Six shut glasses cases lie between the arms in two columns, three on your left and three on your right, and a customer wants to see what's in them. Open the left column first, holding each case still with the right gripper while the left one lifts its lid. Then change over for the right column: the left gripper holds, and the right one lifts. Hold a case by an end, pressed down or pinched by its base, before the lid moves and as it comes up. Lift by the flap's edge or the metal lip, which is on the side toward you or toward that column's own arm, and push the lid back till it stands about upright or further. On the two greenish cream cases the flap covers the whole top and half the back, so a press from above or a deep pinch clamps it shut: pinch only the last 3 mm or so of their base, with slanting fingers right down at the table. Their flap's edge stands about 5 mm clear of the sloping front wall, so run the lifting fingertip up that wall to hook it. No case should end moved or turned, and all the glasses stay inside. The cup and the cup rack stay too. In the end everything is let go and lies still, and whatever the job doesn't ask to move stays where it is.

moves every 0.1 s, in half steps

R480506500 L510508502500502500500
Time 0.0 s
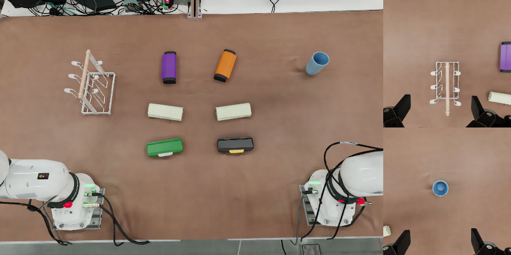C570 R657642412504600502600496492089e641591295 L381640415501600506600500497089e376592293

R462512498502500498500 L518516504500506500500
R434520495506500498500 L532530508502510498500
R416524493508500496500 L544540511502512498500
R416522487508500496500 L544542511502514498500
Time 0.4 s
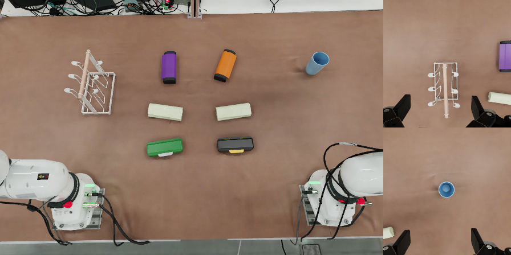C570 R648646413504600503600497493089e640591294 L384644417501600506600500494089e377592294

R416520477510500494500 L546544509502514496500
R420520473510500494500 L546544509504516496500
R420522473512502492500 L548546509504516496500
R440516473510502492500 L538536504502514496500
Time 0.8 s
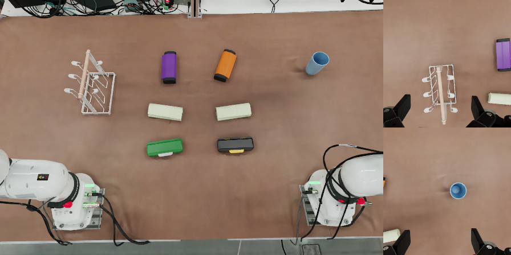C570 R634650412505600506600496494089e638590290 L390650418502600507599499488089e378592294

R440518475510502492500 L540538504502514496500
R438518475510502494500 L540538506504514494500
R428522477512502494500 L546544509504516494500
R444516479510502494500 L538536504502514494500
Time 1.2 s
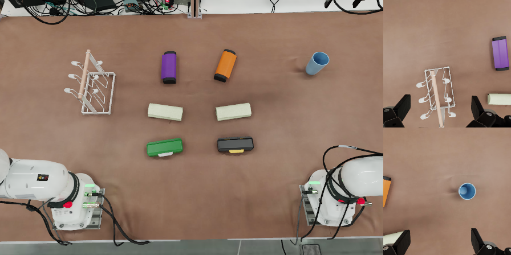C570 R623654411506599510600495494089e637590288 L395655420503600508598499482089e378593295

R442518477510502492500 L538538504502514496500
R438520479510502492500 L540540506504514496500
R430524479512502492500 L544544507504516494500
R444518481510502494500 L538538504504514494500
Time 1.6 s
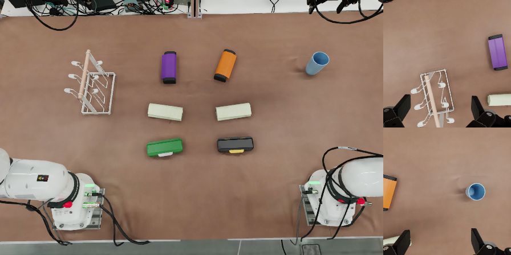C570 R612659410508599512600493495089e636590286 L400661421504600508597498476089e379593296

R442518479510502494500 L538540504502514494500
R442518481512502494500 L538540504504514494500
R432522481514502494500 L542544506504516494500
R446518481512502494500 L536536504504514496500
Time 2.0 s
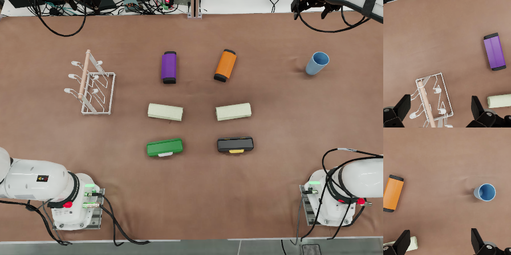C570 R601664409509598516600492495089e634590286 L405667422506599509595497470089e380593297

R444520481510502494500 L536538504502514496460
R442522483512502494500 L538540504504516494460
R432524487512502494500 L542546506504518494460
R446520489510502496500 L534538504504514494460
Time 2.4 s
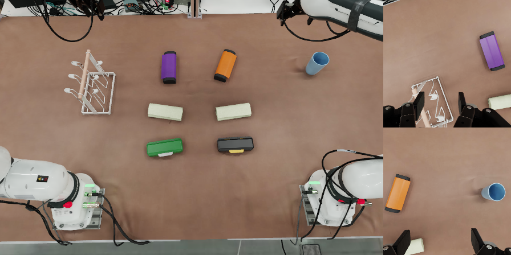C570 R590668406510598519599491495089e633590285 L409673423507599510593497463050e380594299

R440524491510500496500 L534540504504514494460
R438530497510502496500 L536540504504516494460
R428536499512502496500 L540544506504518494471
R440532501510502496500 L534536504504514494487
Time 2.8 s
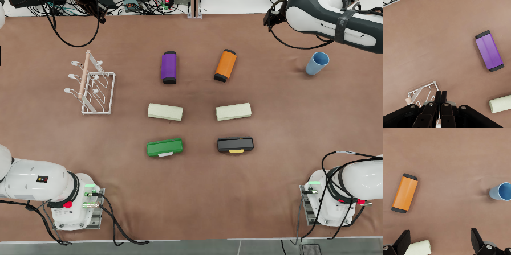C570 R580672404511597523599490495089e631590286 L413679424509599511590496457002e381595301

R436534501510500496500 L536538504504514494500
R432534503510502496500 L536540504504516494500
R424536503510502496500 L540544504504518494500
R436530503510502498500 L534536502504516494500
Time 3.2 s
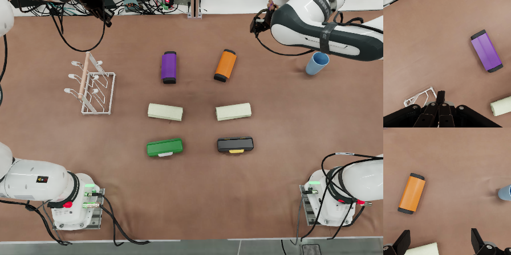C570 R570678403512596526599489495089e629591289 L417685426511599511587496450000e382596303

R432530503510500498500 L534538504504516494500
R430530505510500498500 L534540504504518494500
R420534505510502498500 L538544506506518492500
R432528507510502500500 L532536504504516494500
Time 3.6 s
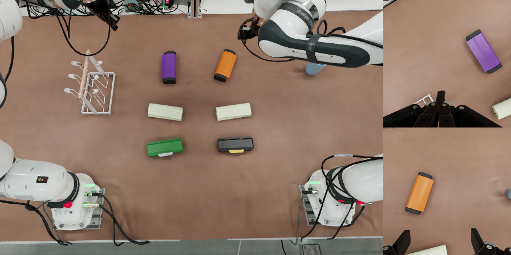C570 R560684401512595529599488495089e626592292 L421691427514598512583495444000e382597305

R428530509510502500500 L532538502504516494500
R424530511510502500500 L534540504504518494500
R416534511510502500500 L538544504506520492500
R428526511508500500500 L532536502506516492500
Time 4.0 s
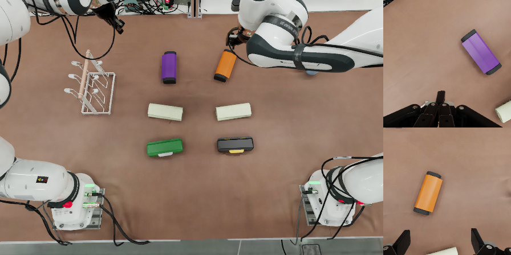C570 R550689400513594532599488495089e623594297 L425697428516598512578495437000e383598308

R424530511510500500500 L532538502506516492500
R420532513510500502500 L532538502506518492500
R412536511512502502500 L536542504506520492500
R426528511508502502500 L530534502504516494500
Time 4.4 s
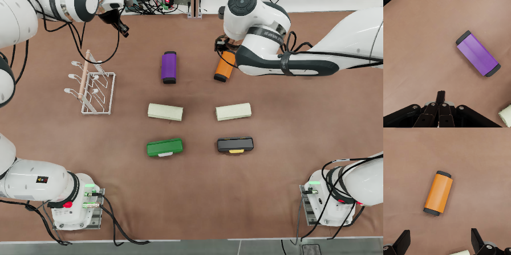C570 R540695399512593536599489496089e618596301 L429703429520597513572495431000e384600311

R422530511508502502500 L530538502504516492500
R420532513510500502500 L530538504506518492500
R412538513512500502500 L532542506506520490500
R424532511510500502500 L526534504506516492500
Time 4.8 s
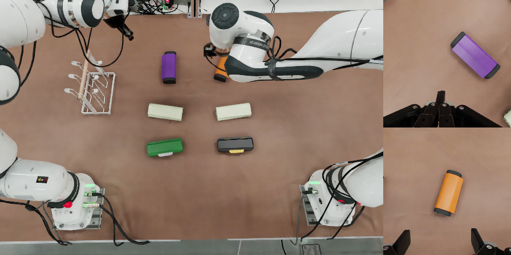C570 R530701398512591539599489496089e613600306 L433709430523596513566495425000e384602314

R422534511510502504500 L526536504506518492500
R418536513510502504500 L526538504506518492500
R412538515512502504500 L528542502506522490500
R426532515510500504500 L524534502504516492500
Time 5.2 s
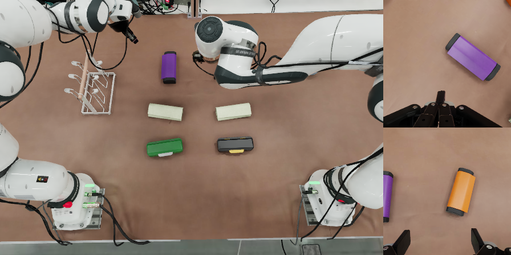C570 R520707397511590542599490496089e608605310 L437715430527596513558495419000e384604318

R424536515510500504500 L524536502506518490500
R422538517510500504500 L526538504506518490500
R414542519512500504500 L530540506506522488500
R426534517510502504500 L524534504506518490500
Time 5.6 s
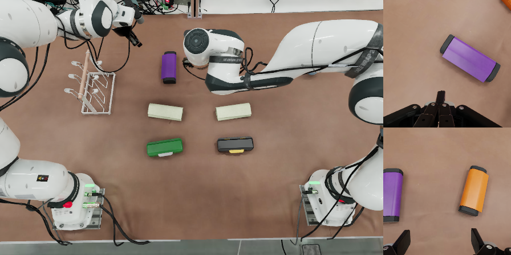C570 R510714396510589544600491497089e601610314 L440721431531594512550495414000e384607321

R424538517510502504500 L524536506506518490500
R422540519512500504500 L526536508506520490500
R414544521514500504500 L530538508506522488500
R428536519512500504500 L526530510506516490500
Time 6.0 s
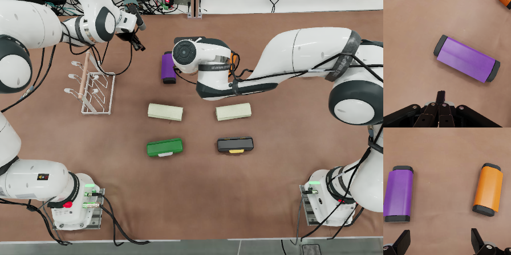C570 R500721396508588547600492497089e594617316 L443728430535593511541496409000e383610325

R424542519512500504500 L528532514506518488500
R422544521512500506500 L530534514506520488500
R416548523512500506500 L532538514506522486500
R430538521512502506500 L528528516506516488500
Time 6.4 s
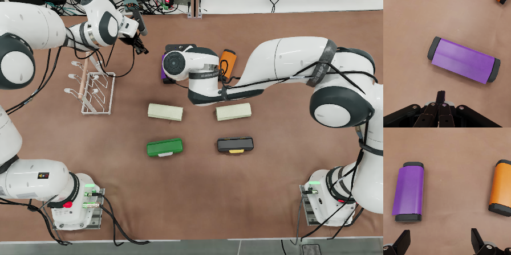C570 R491728396507586550600493498089e588625318 L445734430539592509532496405000e382614329

R428542523512500506500 L528530516506518488500
R426546525512500506500 L530532516506520488500
R418552527514500506500 L532536514506522486500
R434540525512500506500 L528528514504516488500
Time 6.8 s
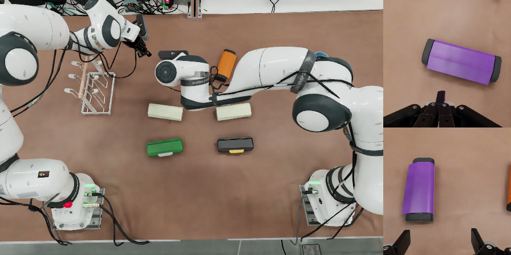C570 R483736397505585552600495499089e581635318 L448739431542590507522497403000e381618333

R436544527512500506500 L526528514504516488500
R442542531512500506500 L524526514506516488500
R446538533512500506500 L524524512506516488500
R450536531512500506500 L524522512504514488500
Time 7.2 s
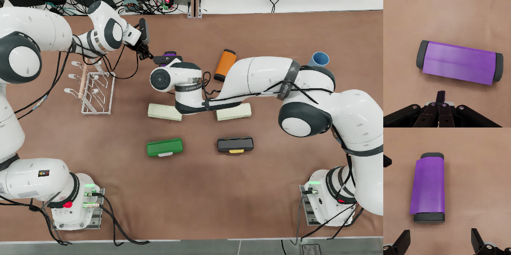C570 R476744398504584554600496499089e576644319 L450744431546589505514498401000e380622337

R454530529512500506500 L522518512504512488500
R464516526510502506500 L518508512504508490500
R470510526510502506500 L516504510504506492500
R476506526508502506500 L514502510504506492500
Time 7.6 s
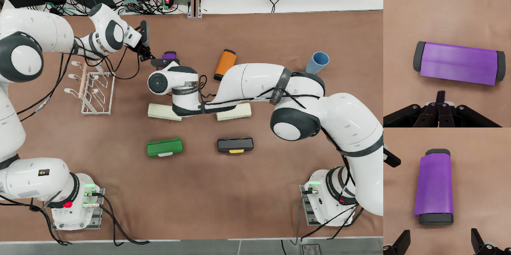C570 R473749400503583556600497499089e574652319 L451747432548588504510499400000e379625339

R480504526508500504500 L514502508502506492500
R480506524508500504500 L514504508502506492500
R480508524510500504500 L514504508502506492500
R480510522510498504500 L514506506502506492500
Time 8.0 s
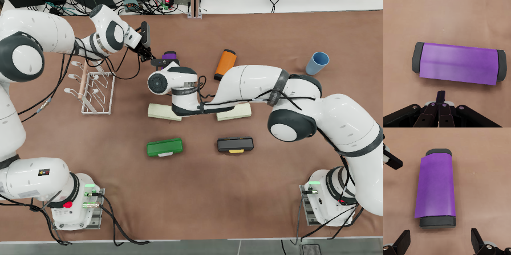C570 R472751401503582556600498499089e573655319 L452749432549587503507499400000e378627340

R480508520508498504500 L512504506502506494500
R484502518508500504500 L510500506502504494500
R486496518508500504500 L510496506502502494500
R486492516508500502500 L510494506
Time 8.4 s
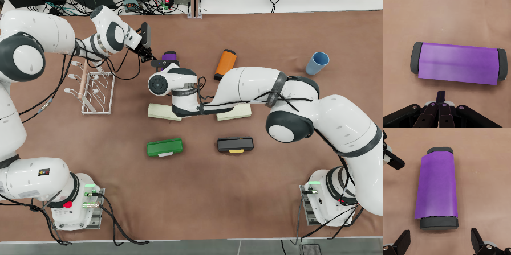C570 R472753402502582557600498499089e573657319 L452750432549587503506499400000e378628340

R486490514508500502500 L510492506
R486490512506500502500 L508494506
R488492512506500502500 L506494506
R492494512 L504498504
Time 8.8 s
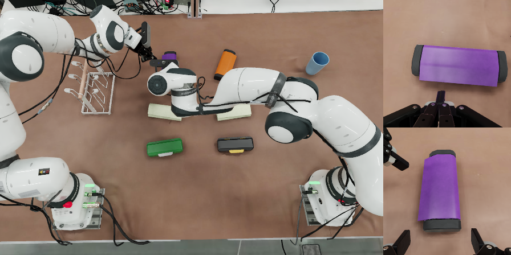C570 R470752403501581558600499500089e573658319 L453749432551586503505500400000e377628341

R496496508 L504500504
R498498504
hold
hold
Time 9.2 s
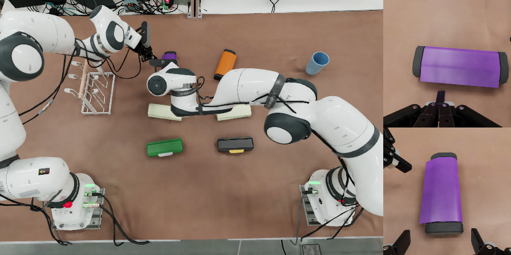C570 R470751404501580559600499500089e572659318 L454749433552586503506500400000e377629341

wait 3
R504512502 L502514498
R506524504 L506530496
R508532506 L508542494
R506536508 L508550494
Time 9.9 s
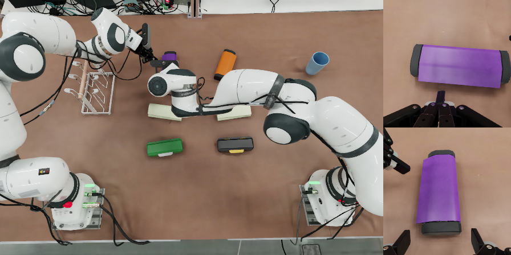C570 R471754404502581559600498499089e572660319 L454752432552585503506500400000e377630342

R500530506 L506542496
R496524504 L504532500
R492516504 L502520504
R490512502 L500514504
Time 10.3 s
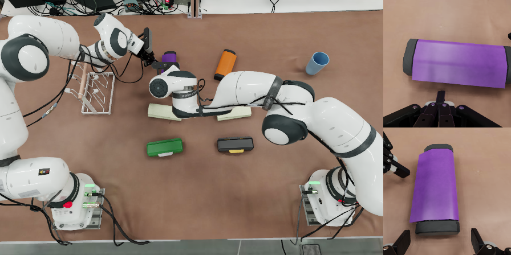C570 R472758405503581559600498498089e572663319 L455757432552585503506500400000e377633344

R490506502500498504494 L498510504
R492504502500496502494 L498510502
R492502502500498502490 L500508502
R494502502500498502495 L500508502
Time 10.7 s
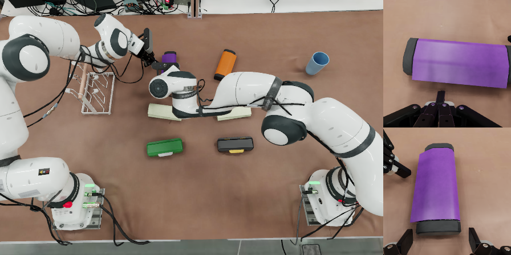C570 R471758405502581559600498498081e572664319 L455758432553585503506500400000e377634344

R494502502500498502491 L502506502
R494502502500498502495 L502506502
L502506500
L500506500
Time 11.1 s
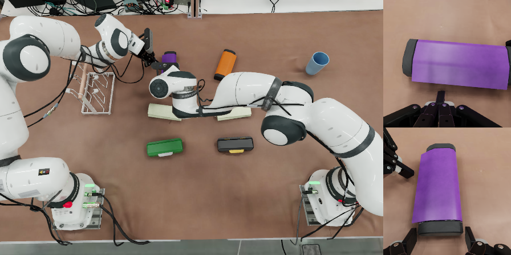C570 R471758405501580559600499499073e572664319 L456758432553585503506500400000e377634344

R500500500500498500485 L500506500
R500500498500498500485 L498504502
R502500498500498500485 L498504502
R502500498500500500494 L498504502
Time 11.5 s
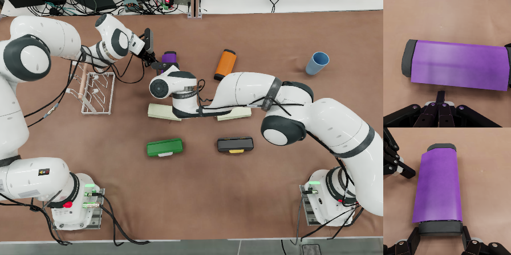C570 R470758405501580560600499499064e572664319 L456758432552585503506500400000e378634344

R502500498500500500494 L498504500
R502500498500500500494 L498504500
hold
hold
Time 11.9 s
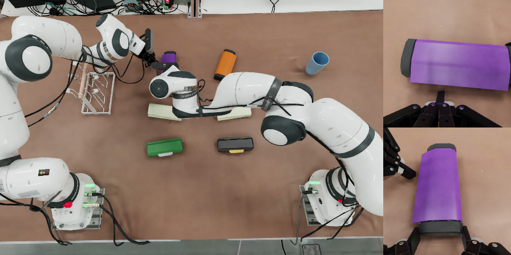C570 R470758405501580560600499500064e572664319 L456759432552586503505500400000e379634344

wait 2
L502500500
L508500500
L512500500
L516500500
L516500500
L516500500
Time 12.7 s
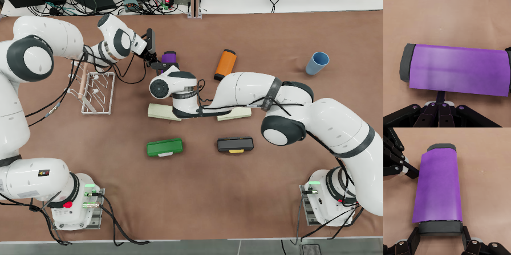C570 R470758405501580560600499500064e572664319 L458758432552585503505500400000e380635344

L512496500
L512492500
L512484500
L514474500
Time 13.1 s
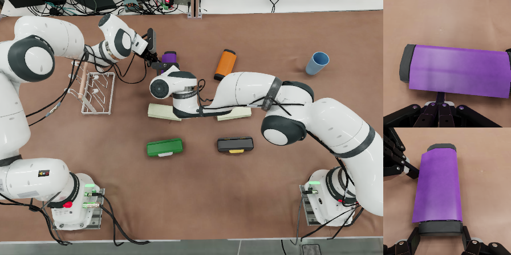C570 R470758405501580560600500499064e572664319 L459758432551586503506500400000e380634344

L520458500
L524444498
L536430492
L546420489
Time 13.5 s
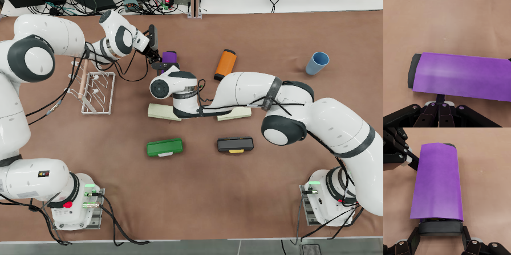C570 R471758405501580560600500499064e572664319 L462753434552585505507502400000e382633343

L558422483
L564430483496504502500
L548450483496504502500
L544468485496504502500
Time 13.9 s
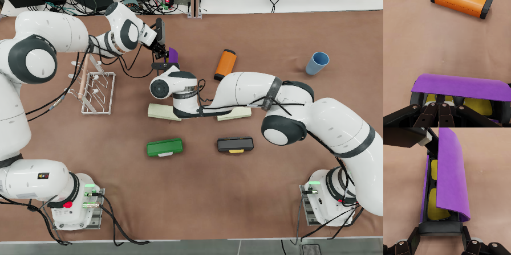C570 R471758405501580560600500499064e572664319 L472744433552585505506502400000e386630341

L538480486496504502500
L534486488496502502500
L532490490
L528496492
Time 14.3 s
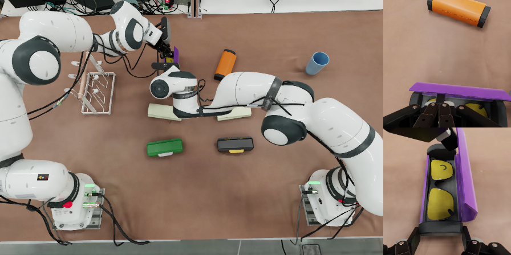C570 R471758405501580560600500499064e572664319 L477742432552585505506502400000e388630341

L522500494
L520502496
L520504496
L520504496
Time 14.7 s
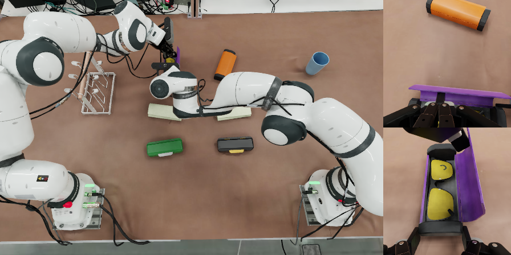C570 R471758405501580560600500499064e572664319 L480742432552585505506502400000e390631341

L520506496
L514504496
L510502498
L504500498
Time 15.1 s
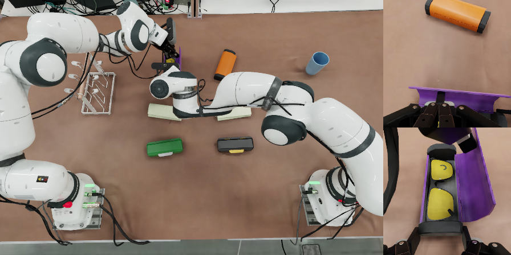C570 R471758405501580560600499500064e572664319 L483743432552585504506502400000e391632341

hold
hold
hold
hold
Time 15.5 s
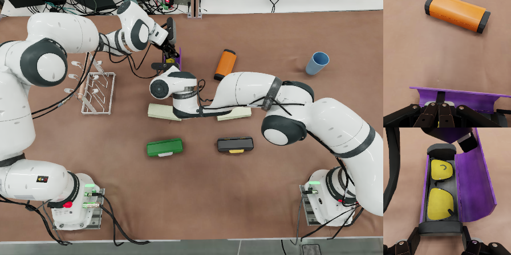C570 R471758405501580560600499500064e572664319 L483743432552586504506501400000e392632341

hold
hold
hold
hold
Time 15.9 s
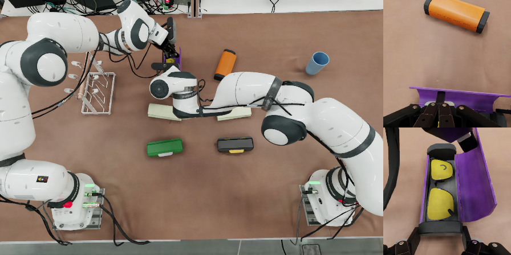C570 R471758405501580560600499500064e572664319 L483743432552586503505500400000e392632341

hold
R500498500500500500524
R500498498500500500524
R500492490500500500524 L486498500
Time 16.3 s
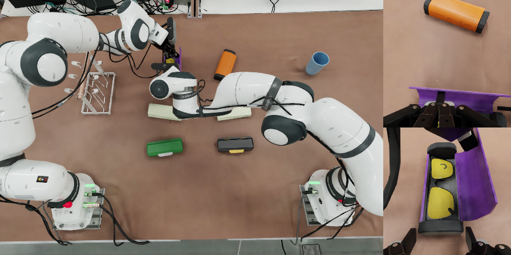C570 R470759404501581559600499500081e572663319 L483743432552586503505500400000e392632341

R502486484500500500514 L472496498
R502476476 L454486495500490506500
R504468468 L438474489502480510500
R504462462 L428458477504468514500
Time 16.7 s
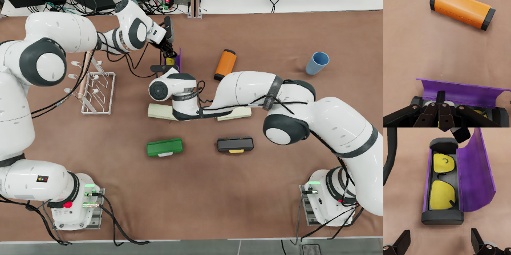C570 R470757400501582558600499501088e572659318 L479742434550586505511500401000e391630340

R505462456 L422446463506460520500
R510458460506492502500 L423440449506456522500
R514458466508484504500 L423440439506456524500
R522456472510472506500 L423442433506456522500
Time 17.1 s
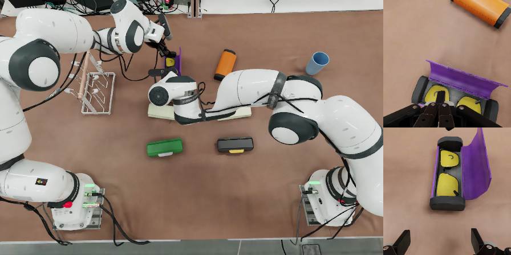C570 R468753392496581558600499508088e573650316 L471736431539591516532503405000e394619332

R532456478510464508500 L423448429506456520500
R542458480508460508500 L425454425504456516500
R550460481508458508500 L429458421504456514500
R552462477506460506500 L433460415504456512500
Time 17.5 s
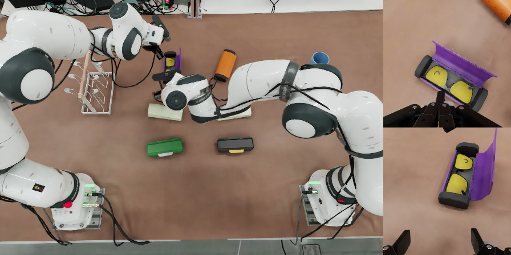C570 R470749387480579558595502530088e578637317 L464730423526594523551507415000e397609320

R550464475504460506500 L437462411504458510500
R546466473502462504500 L443466405502460506500
R542468474502464504500 L447470403502462502500
R540470478502466504500 L451474403504464500500
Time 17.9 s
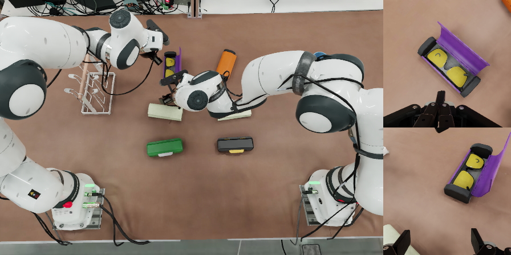C570 R475746381466578552586504551088e584628317 L459727413516595528568510427000e398602310

R538474480502466504500 L455478403504466498500
R534478484502470502500 L461480406504470496500
R532480486500472502500 L467482406504472494500
R528480488500476500500 L471486408504474492500
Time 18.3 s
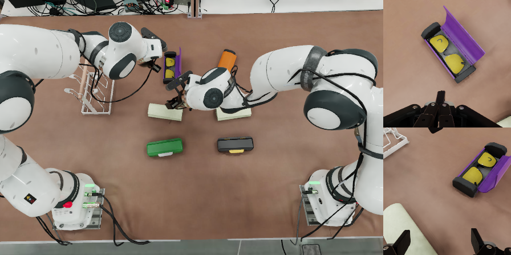C570 R479744375456578544576505565088e588624317 L456726402511594532579511439000e397598302

R526482492500476500500 L473488410504476492500
R526484494502476498500 L475490414506480490500
R524484498502478498500 L479492416506480490500
R524486500504480498500 L481492418504482490500
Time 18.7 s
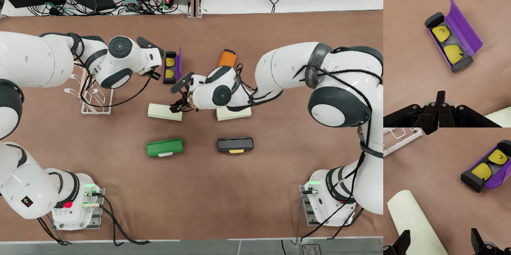C570 R482744371452579537567506574088e590623318 L454726393508593535585512449000e394595297

R522486500504480498500 L483494418504484488500
R520486502504482498500 L487494422504486488500
R520488504502482498500 L487496424504486488500
R520488504502484498500 L489498424504486488500
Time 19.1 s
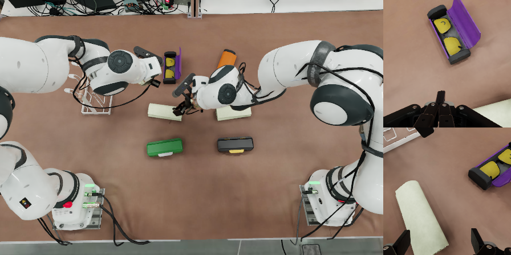C570 R484744368450580532559505581088e591622318 L453727385508592539590511457000e392594293

R518490506502486498500 L493498424504488488500
R516490506502488498500 L495498426504488488500
R514490504502488498500 L495500426504490488500
R512490502500490498500 L495500426504490488500
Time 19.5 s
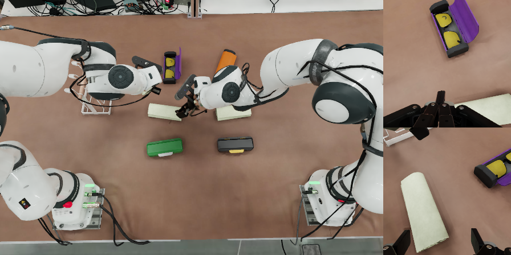C570 R486745366449581528552503586088e592621319 L454729378507590543593510464000e390593292

R510490502500490498500 L495502426502490488500
R512492504500490498500 L497504426502490488500
R512494506500490498500 L499506424502490488500
R514496508500490498500 L501508424504490488500
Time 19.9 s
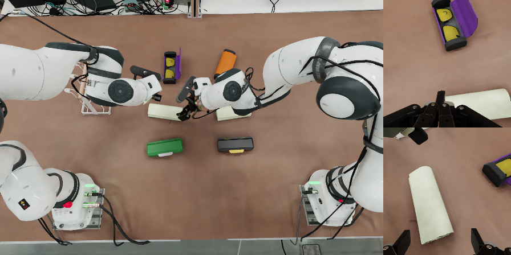C570 R487746362448582524545503589088e595621321 L454732371508588546595507469000e390593291

R512496508502492498500 L501510422504490490500
R512500510502492496500 L501512424504490492500
R508502510502492496500 L499516426504490494500
R506504510502492496500 L499520428506490494500
